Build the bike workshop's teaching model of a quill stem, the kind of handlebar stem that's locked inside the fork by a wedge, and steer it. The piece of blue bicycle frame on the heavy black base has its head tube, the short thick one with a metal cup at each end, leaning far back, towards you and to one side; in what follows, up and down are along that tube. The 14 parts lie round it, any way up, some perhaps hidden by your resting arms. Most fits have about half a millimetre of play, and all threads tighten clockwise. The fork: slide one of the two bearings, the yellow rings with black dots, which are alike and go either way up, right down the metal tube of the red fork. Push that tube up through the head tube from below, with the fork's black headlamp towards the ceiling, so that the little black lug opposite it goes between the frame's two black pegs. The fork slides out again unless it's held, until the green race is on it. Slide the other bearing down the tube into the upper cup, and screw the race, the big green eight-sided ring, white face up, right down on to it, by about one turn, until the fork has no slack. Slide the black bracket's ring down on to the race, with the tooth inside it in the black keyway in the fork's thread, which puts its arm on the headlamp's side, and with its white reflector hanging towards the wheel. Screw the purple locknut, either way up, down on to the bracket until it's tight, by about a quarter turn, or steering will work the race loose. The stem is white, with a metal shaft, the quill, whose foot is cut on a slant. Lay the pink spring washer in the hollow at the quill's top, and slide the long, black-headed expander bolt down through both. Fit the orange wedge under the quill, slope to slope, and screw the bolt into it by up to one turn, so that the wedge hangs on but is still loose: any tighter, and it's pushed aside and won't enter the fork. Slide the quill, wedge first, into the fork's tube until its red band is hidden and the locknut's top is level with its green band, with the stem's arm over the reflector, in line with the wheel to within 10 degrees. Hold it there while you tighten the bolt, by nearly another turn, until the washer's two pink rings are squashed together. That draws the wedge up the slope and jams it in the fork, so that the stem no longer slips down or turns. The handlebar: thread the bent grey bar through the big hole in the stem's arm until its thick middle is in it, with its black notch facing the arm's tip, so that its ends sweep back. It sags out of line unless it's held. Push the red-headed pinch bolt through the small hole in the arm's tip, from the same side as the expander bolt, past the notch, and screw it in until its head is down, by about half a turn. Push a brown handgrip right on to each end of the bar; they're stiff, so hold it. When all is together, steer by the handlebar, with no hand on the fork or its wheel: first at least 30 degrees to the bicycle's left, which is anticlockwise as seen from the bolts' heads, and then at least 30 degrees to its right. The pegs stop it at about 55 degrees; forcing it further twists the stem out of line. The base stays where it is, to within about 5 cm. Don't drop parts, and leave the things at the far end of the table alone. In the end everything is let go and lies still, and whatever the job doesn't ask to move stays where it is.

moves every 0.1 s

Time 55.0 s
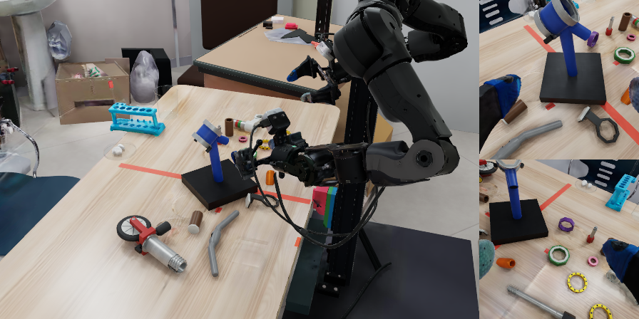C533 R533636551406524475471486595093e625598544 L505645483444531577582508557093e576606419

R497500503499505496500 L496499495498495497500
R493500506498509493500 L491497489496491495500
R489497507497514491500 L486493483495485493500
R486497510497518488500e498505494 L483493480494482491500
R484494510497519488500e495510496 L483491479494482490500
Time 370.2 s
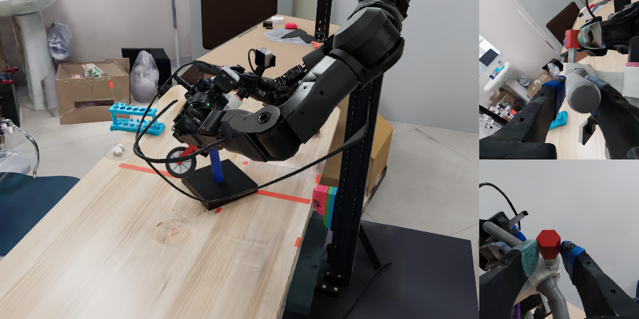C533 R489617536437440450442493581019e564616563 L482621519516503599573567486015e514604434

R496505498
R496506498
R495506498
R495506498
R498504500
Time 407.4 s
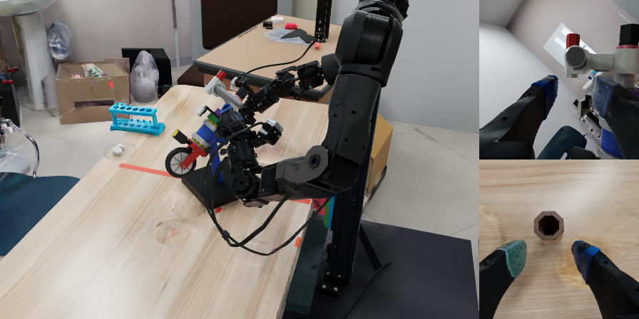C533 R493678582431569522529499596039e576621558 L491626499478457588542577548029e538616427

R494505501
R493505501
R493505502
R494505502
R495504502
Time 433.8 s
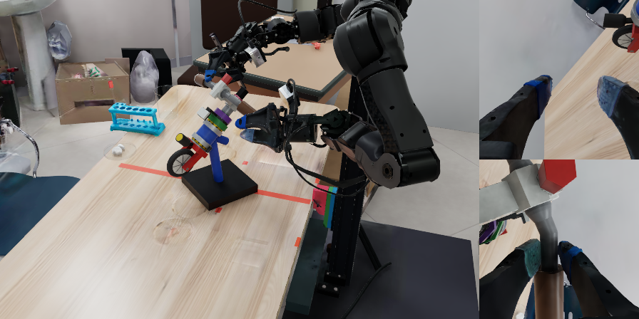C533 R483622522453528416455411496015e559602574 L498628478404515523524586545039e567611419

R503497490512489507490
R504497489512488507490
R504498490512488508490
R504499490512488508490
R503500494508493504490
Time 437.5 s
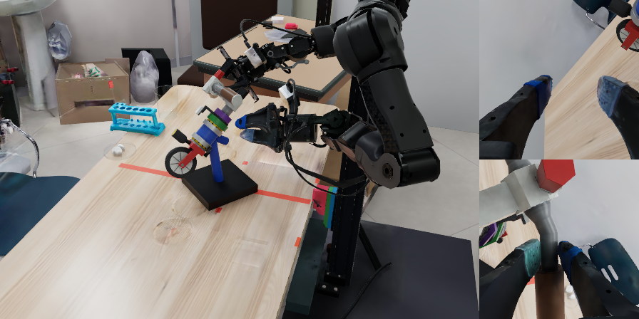C533 R482627531428510432444434550015e571609572 L498628478404515523524586545039e567611419

R502506507493508495490
R503507507493508494490e512508494
R503506507493508495490e512507494
R503506506493508495490
R504507506493508494490
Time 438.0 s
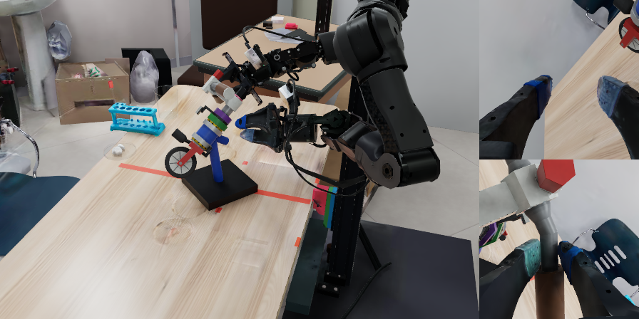C533 R483629533420509441446446565015e576612570 L498628478404515523524586545039e567611419

R503505505495506496490
R501503503498503498490
R501502502
R501502502
R501502502
R501502502
R500501502
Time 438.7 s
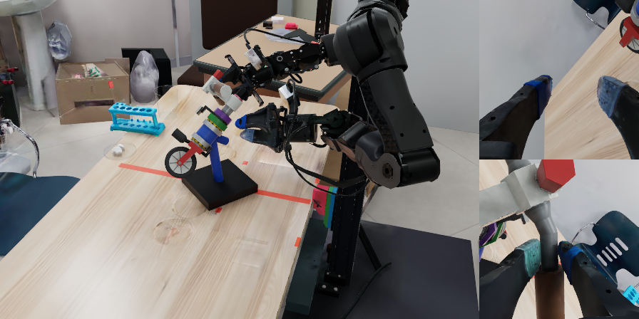C533 R483630534418508443448450569015e577612570 L498628478404515523524586545039e567611419

hold
R500500500500500500516
R500500500500500500516
R509498506500500500513
R514494513
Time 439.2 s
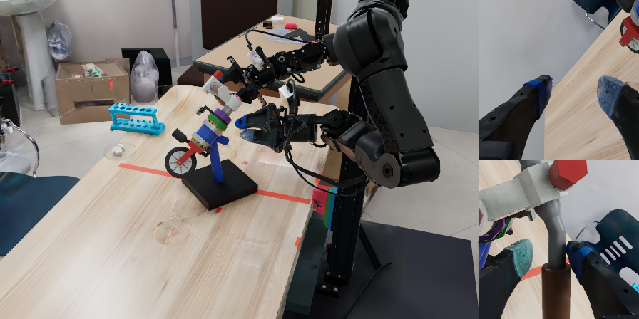C533 R486631534419511443446450568029e579612571 L498628478404515523524586545039e567611419

R516495515
R508494509
R505493508
R506492508499501503500
R506493509
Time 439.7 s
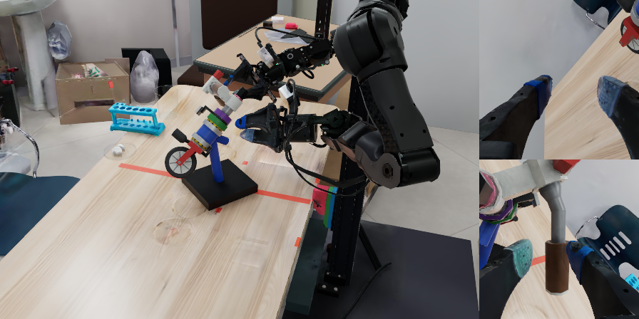C533 R492631538419512443445451568029e584608573 L498628478404515523524586545039e567611419

R505493507
R504493506
R503494506
R503493506
R503493506
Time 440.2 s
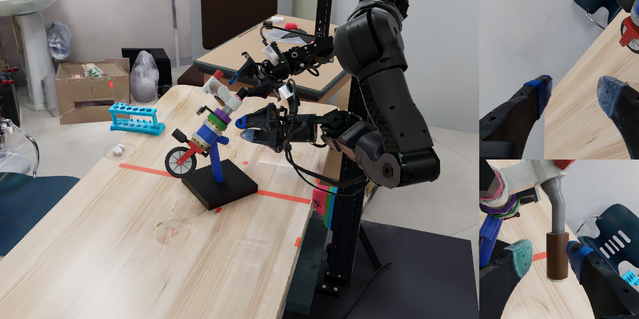C533 R495631540419512443445451568029e586606575 L498628478404515523524586545039e567611419

R501493504
R498494503
R497494503
R497494502
R497494502
R497494503
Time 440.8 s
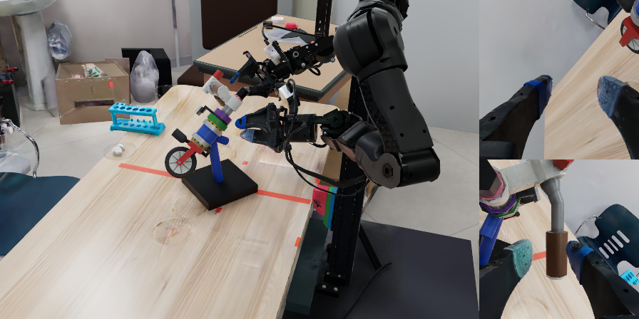C533 R495631541419511443446451568029e587606575 L498628478404515523524586545039e567611419

R498495502
R499497501
R499498501
hold
hold
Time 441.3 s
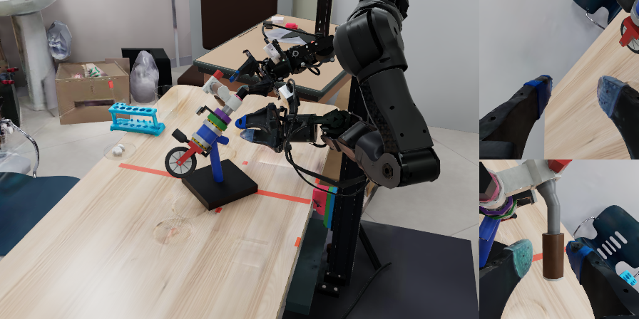C533 R495630541418510443447450568029e587606575 L498628478404515523524586545039e567611419

hold
hold
hold
hold
hold
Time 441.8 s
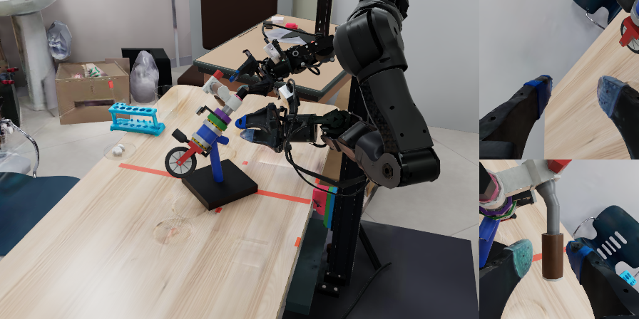C533 R495629541418510443447450568029e587606575 L498628478404515523524586545039e567611419

hold
hold
hold
hold
hold
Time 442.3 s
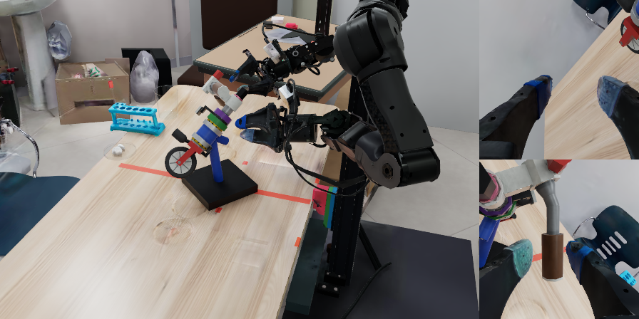C533 R495629541418510443447450568029e587606575 L498628478404515523524586545039e567611419

done
